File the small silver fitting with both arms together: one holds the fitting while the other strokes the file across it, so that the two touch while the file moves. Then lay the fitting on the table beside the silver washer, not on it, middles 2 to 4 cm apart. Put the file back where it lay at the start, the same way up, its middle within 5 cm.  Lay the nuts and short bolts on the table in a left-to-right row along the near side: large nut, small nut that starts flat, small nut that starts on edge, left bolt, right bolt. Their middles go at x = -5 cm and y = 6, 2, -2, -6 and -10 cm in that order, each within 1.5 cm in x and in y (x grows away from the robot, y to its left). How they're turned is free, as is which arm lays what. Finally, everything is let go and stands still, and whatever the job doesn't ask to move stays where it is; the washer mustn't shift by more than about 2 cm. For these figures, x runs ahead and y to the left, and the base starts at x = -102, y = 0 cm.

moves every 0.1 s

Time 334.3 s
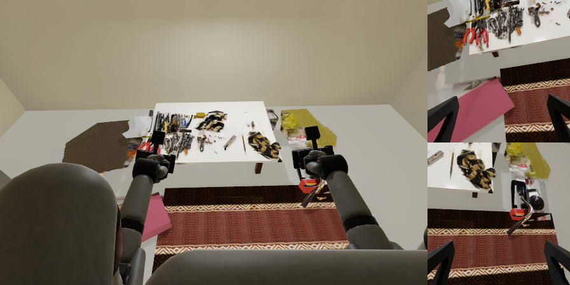C546 R592655385516565574597477499089e579603268 L448658382488567573598521497089e458604266

B505500498
B510500499
B515500500
B518499500
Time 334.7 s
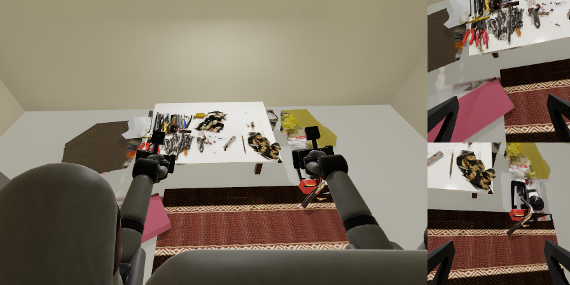C546 R591655384517565574597477498089e577604267 L446659383488567573598521496089e456605266

B519499500
B520499500
B520499501
B520499501
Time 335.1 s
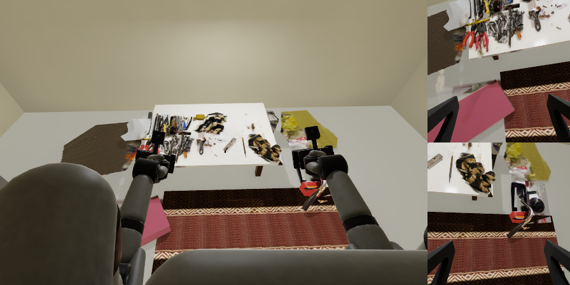C545 R589654386516565574597477499089e576603269 L444658384488567573598521497089e455604267

B520499501
B519499500
B519499500
B519498501
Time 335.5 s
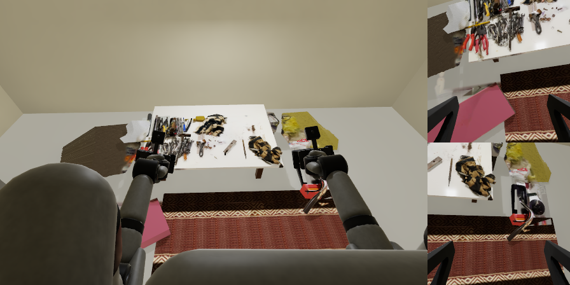C545 R590653386517565574597477498089e576602269 L446657385488567573598521496089e455603268

B519498501
B520498501
B520498500
B520498500
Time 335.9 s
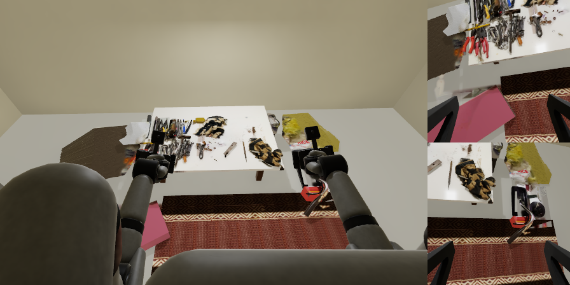C546 R588655385517565574597477498089e574604268 L443659383488567573598521496089e453605267

B520498501
B519499501
B519499501
B519499501
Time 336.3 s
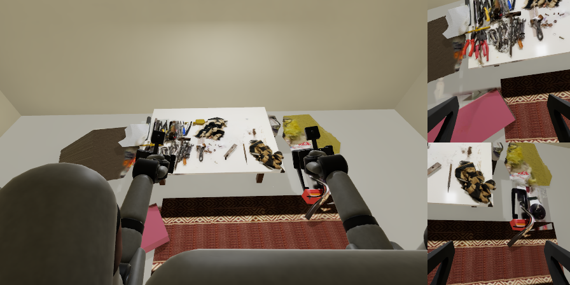C545 R591654385517565574597477497089e576603268 L446658385489567573598521496089e454604268

B519498501
B520498501
B520498500
B520498500
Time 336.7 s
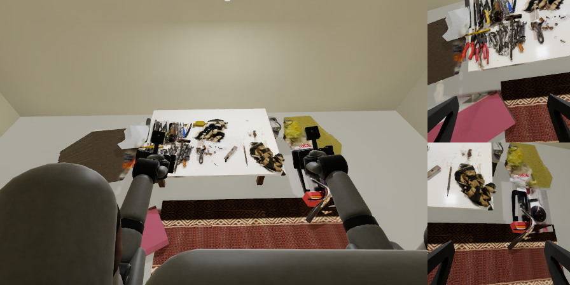C546 R590656384517565574597477498089e576604266 L446659382488567573598521497089e455605265

B520498501
B519498501
B519498500
B519499501
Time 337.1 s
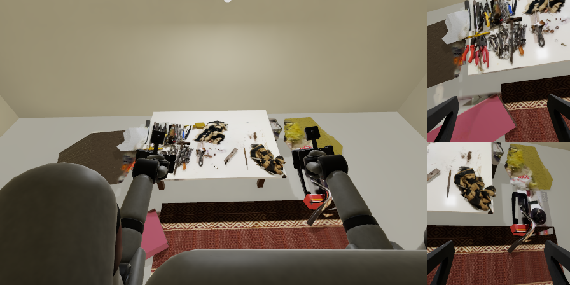C545 R591652387516565574597477498089e577600270 L446655385488567573598521497089e456601268

B519499501
B520499501
B520498501
B520498500
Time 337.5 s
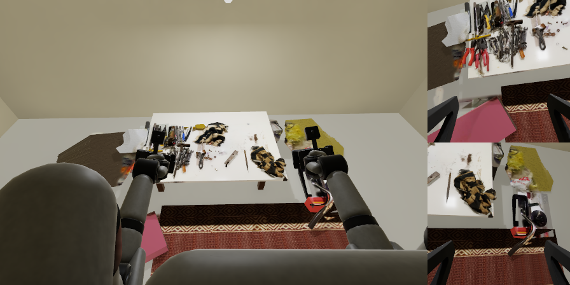C545 R589654386517565574597477498089e575603268 L444658384488567573598521497089e454603267

B520498500
B519498501
B519498501
B519498500
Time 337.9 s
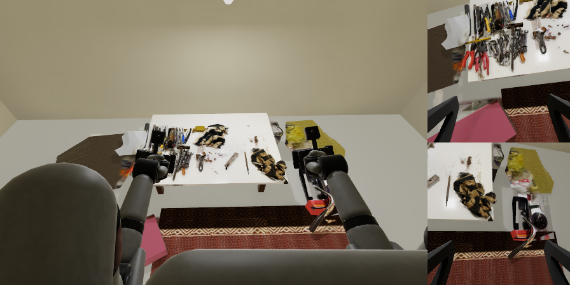C546 R591656386516565574597477499089e579604268 L447659382487567573598521498089e458605266

B519499501
B520499501
B520499501
B520498501
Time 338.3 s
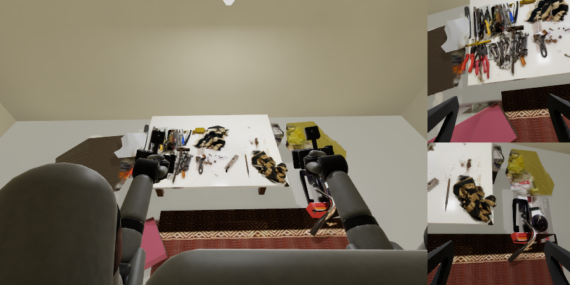C546 R590654382517565574597477498089e576603265 L445658380488567573598521497089e455603264

B520498501
B519498501
B519498500
B519499501
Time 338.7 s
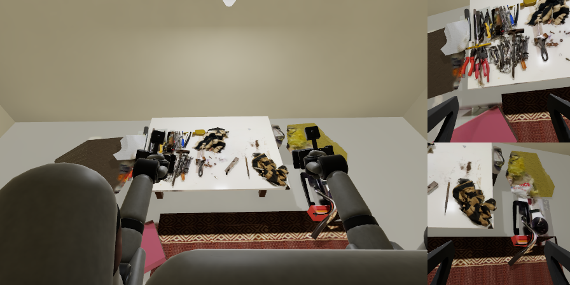C546 R588653385516565574597477499089e575601268 L443657382488567573598521497089e454602266

B519499501
B520498500
B520498500
B520498501
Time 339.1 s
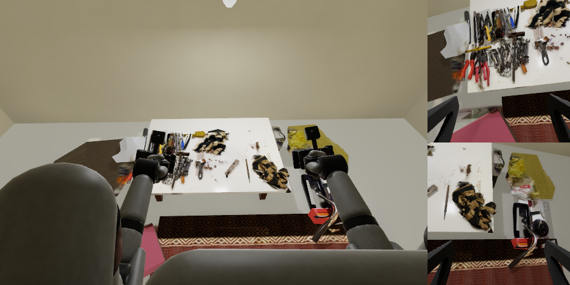C547 R591656386516565574597477499089e578604268 L447659383487567573598521497089e457605266

B520498501
B519498501
B519499501
B519499501
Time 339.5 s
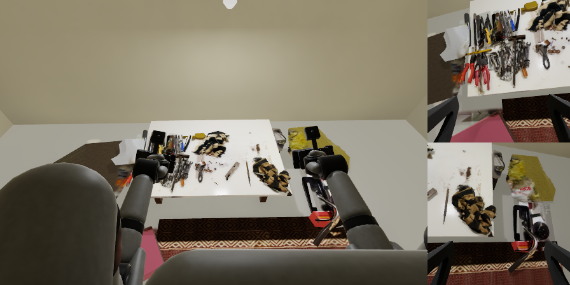C546 R589655384516565574597477499089e575604267 L444659382488567573598521497089e454605265

B520499500
B520498500
B520498501
B520498501
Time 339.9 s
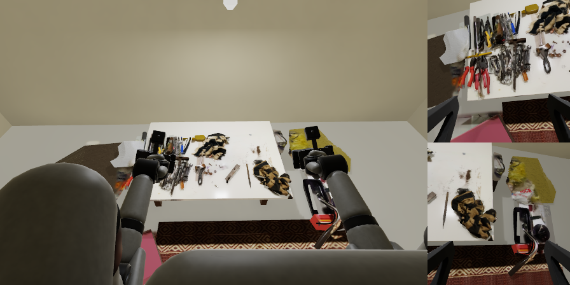C546 R587659379517565574597477498089e573608261 L442663377488567573598521497089e451608260

B519498501
B519499501
B519499501
B519499501
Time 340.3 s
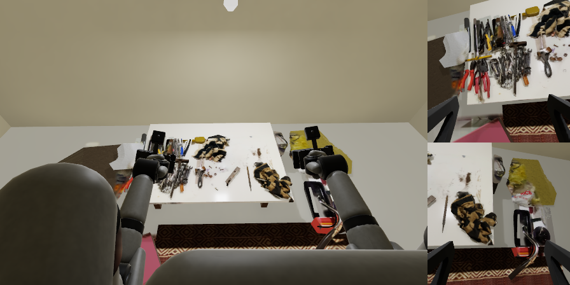C546 R589659386517565574597477498089e574607268 L444662385488567573598521496089e453608268

B520498501
B520498501
B520498500
B520498500
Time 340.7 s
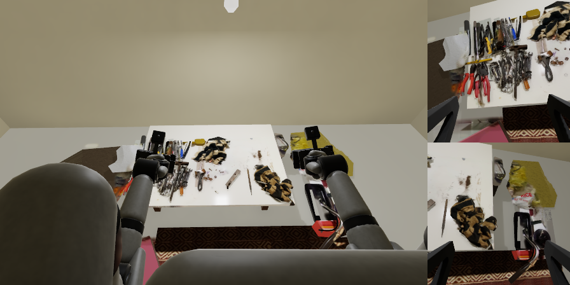C545 R588658387517565574597477497089e573607270 L444662387489567573598521495089e452607270

B519498501
B519499501
B519499501
B519499501
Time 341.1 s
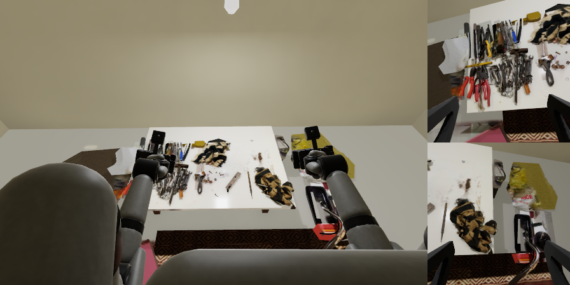C545 R589655384518565574597477496089e572604267 L444659385490567573598521495089e451605269

B520498501
B520498501
B520498500
B520498500
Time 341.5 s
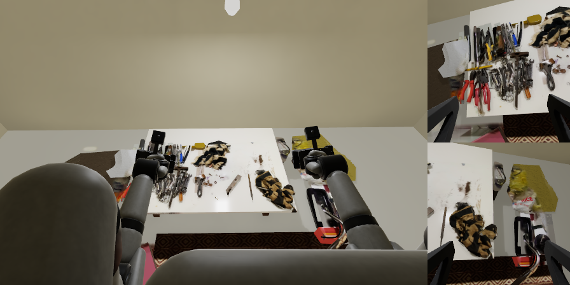C546 R588656379516565574597477498089e575605262 L443660377488567573598521497089e453605261

B519498501
B519499501
B519499500
B519499501
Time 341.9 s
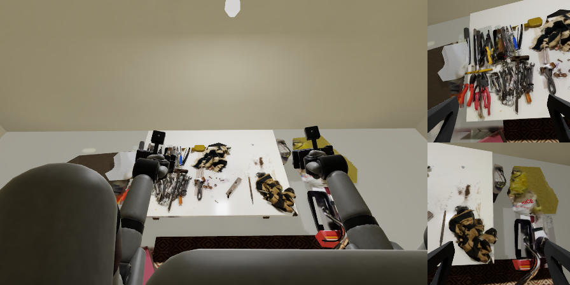C546 R590657383516565574597477499089e577606266 L445661381488567573598521497089e456607264

B520499501
B520498500
B520498501
B520498501
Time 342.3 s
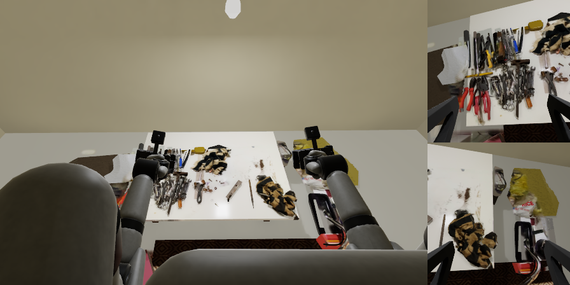C546 R593656386515565574597477500089e581605268 L448660382487567573598521498089e460606265

B519498501
B519499501
B519499501
B519499500
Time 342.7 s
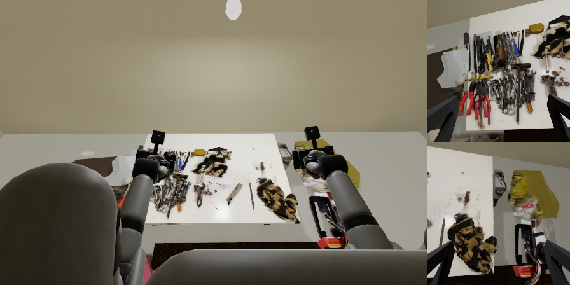C545 R591650388516565574597477498089e577598271 L446654386488567573598521497089e456599270

B520498500
B520498501
B520498501
B520498501
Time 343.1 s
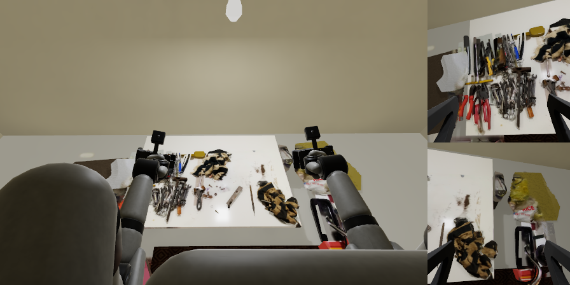C545 R591652392516565574597477499089e579601274 L447656388487567573598521498089e458602272

B519499501
B519499500
B519499500
B519499501
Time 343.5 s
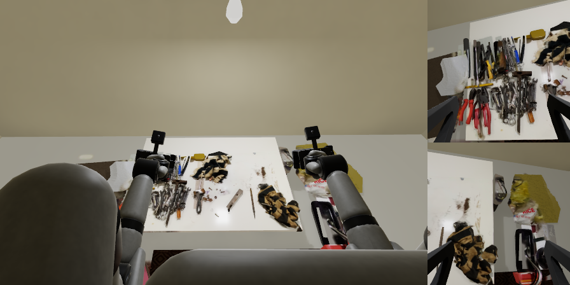C546 R589656384516565574597477499089e577605267 L445660380487567573598521498089e456606264

B520499501
B520498501
B520498501
B520498500
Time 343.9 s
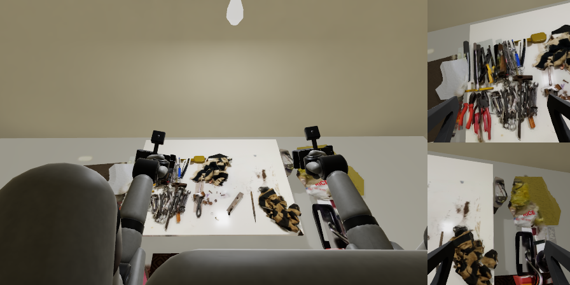C545 R590654386517565574597477497089e576603269 L446658386489567573598521496089e455603269

B519498500
B519499501
B519499501
B519499501
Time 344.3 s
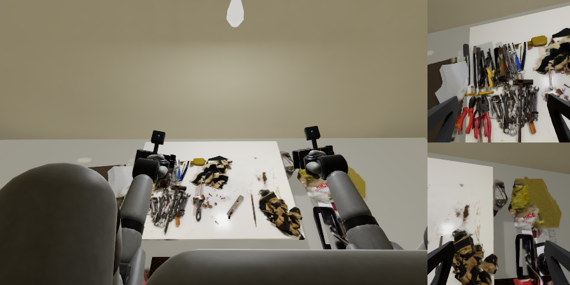C546 R589657384517565574597477497089e574606267 L444661384489567573598521496089e453607267

B520499501
B520499501
B520499501
B520499500
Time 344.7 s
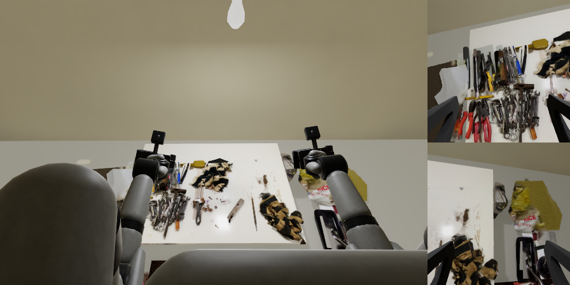C546 R589650387517565574597477498089e574599270 L444654385488567573598521496089e453600269

B519499500
B519498501
B519498501
B519498501
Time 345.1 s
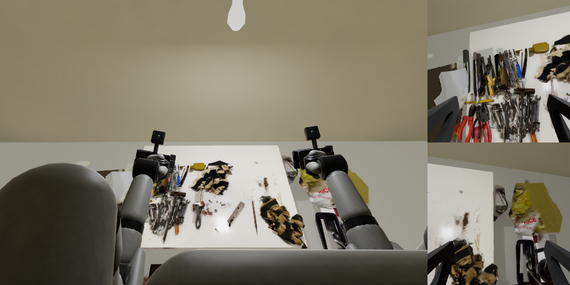C545 R591652387517565574597477498089e576601270 L446656386488567573598521496089e455601269

B520499501
B515499500
B510499500
B505499500
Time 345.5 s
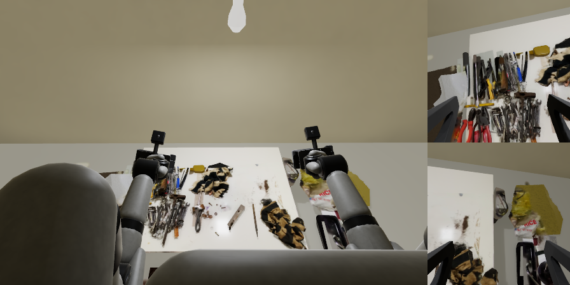C546 R591651382517565574597477498089e576600264 L446655380488567573598521496089e455601264

hold
hold
hold
R495514496495500501460 L504504499498506502460
R489528493491501502460 L507509497496512504460
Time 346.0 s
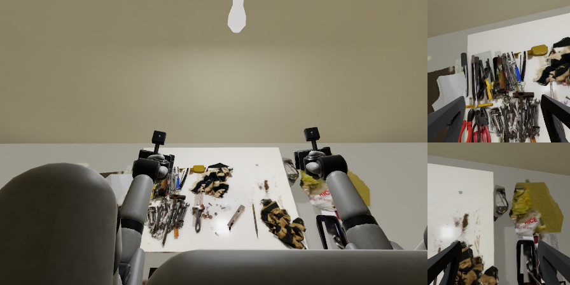C546 R591655380517568571597478498065e576600265 L448656380491568572597521492066e454600264

R491524494492501502460 L506507497496511504460
R487522495492500502475 L506513496497510505471
R488526495491500501491 L515519495496513505487
R489521496492500501500e487499510 L515518494496511503500
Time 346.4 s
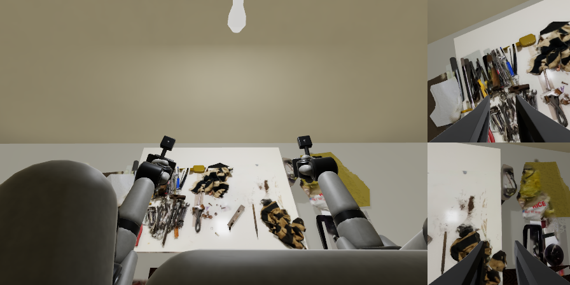C546 R586665377516577562598480500029e573599269 L453662378499572569594525475026e451599264

R488522495492500502500e485498511 L511519493496511504500
R485527494491500503500 L516522494497513506500
R491523494492501502500 L514519494497511505500
R490522495492501502500 L516520493496511503500
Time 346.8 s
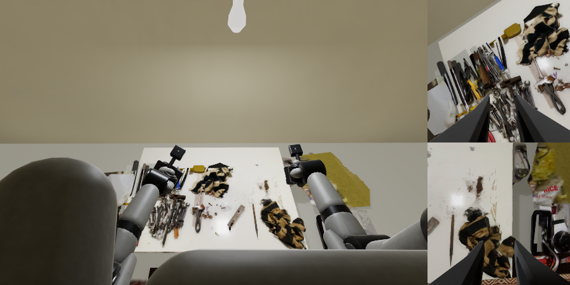C546 R581676374514584552599483502029e568597275 L459670375505575566587529460026e450597265

R489524496491501502500 L517523493496513505500
R489519498493500502500 L512518494497510504500
R487519499494500502500 L516520493496511503500
R489523499492500502500 L519524494496513504500
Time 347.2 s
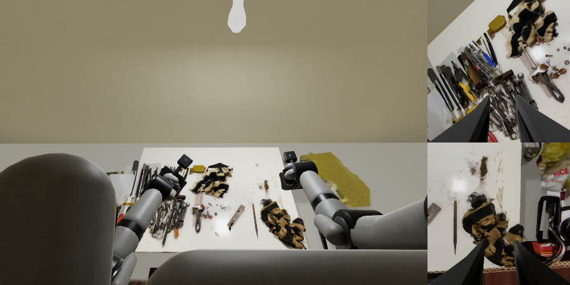C546 R578686370512590541599485502029e564591284 L464679371510579560578531446026e450597268

R487517499493500502500 L516519495496510504500
R486519502495500502500e483494525 L518522495497511503500
R485524497494499503500 L518526494496513505500
R485521500494499503500 L512520496497509503500
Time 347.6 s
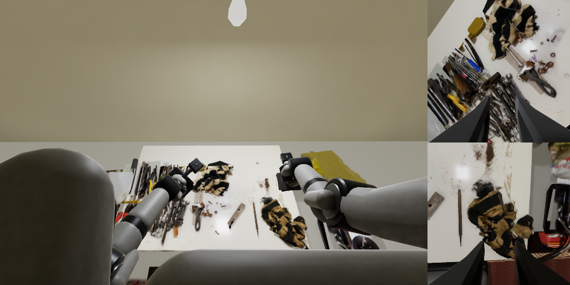C545 R570691373510594533599489502029e555586297 L468683374516582554566532432026e444598275

R490516500495500501500e487517506 L504516496498505502500
R491520497495500501500e486520503 L505521495498508503500
R490517499495500502500 L507518495497507502500
R485523496495499503500 L512523493496509503500
